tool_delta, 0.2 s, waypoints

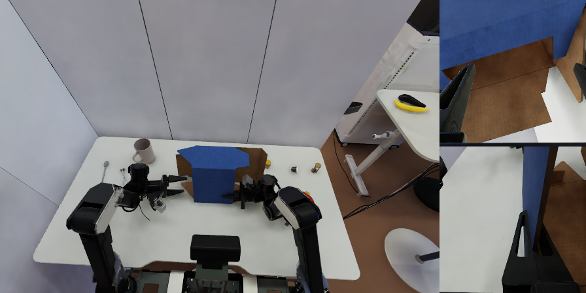R 42 793 369, -100 8 2, 4 25 97, 2. L -136 776 404, 95 23 23, -22 97 -6, 96. Camera 853, 2 78 62, 100 -3 0

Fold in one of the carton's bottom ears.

R525507496500502507498 L486509516490499499501
